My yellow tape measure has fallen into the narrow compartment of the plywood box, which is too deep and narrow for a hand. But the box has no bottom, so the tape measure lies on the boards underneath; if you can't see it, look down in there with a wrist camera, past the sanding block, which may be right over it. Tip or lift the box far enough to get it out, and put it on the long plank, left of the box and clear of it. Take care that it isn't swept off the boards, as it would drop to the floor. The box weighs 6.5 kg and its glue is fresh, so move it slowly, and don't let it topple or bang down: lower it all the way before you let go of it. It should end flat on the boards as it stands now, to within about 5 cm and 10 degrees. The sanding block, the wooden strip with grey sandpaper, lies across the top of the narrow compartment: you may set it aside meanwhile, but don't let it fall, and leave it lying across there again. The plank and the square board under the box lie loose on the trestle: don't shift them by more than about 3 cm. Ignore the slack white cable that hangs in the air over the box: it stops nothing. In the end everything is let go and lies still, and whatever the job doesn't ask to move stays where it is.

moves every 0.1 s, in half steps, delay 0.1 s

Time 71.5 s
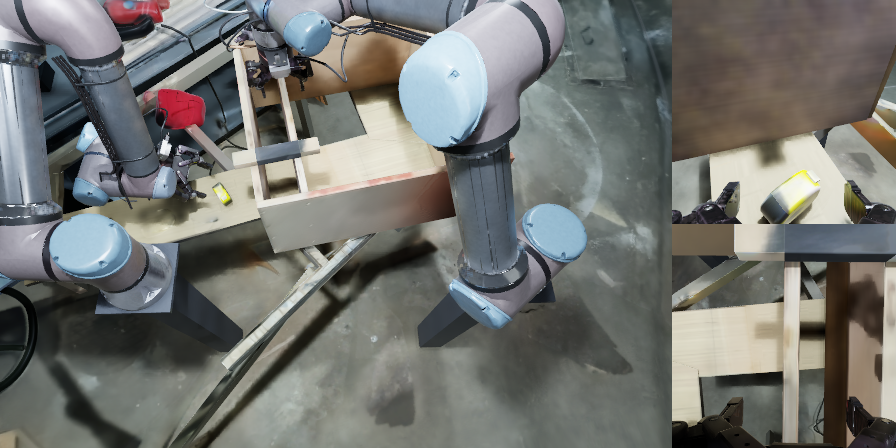C567 R469717430501600500402501479088 L415772398577564495494499400087

hold
hold
hold
hold
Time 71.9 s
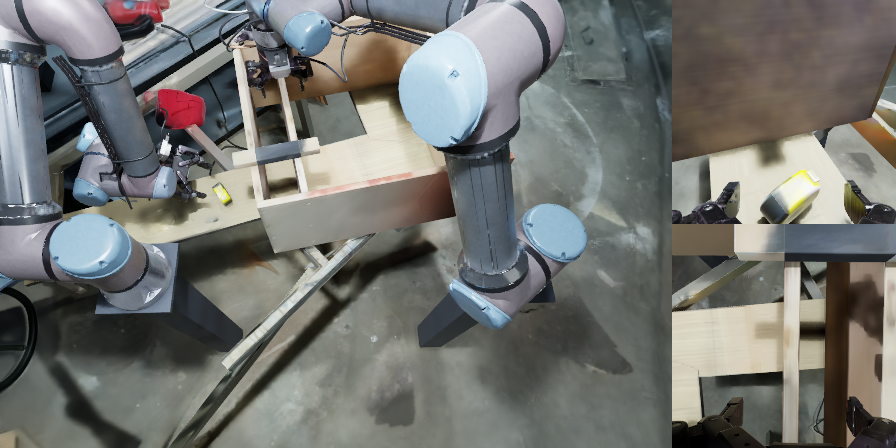C567 R469717430501600500402501479088 L415772398577564495494499400087

done
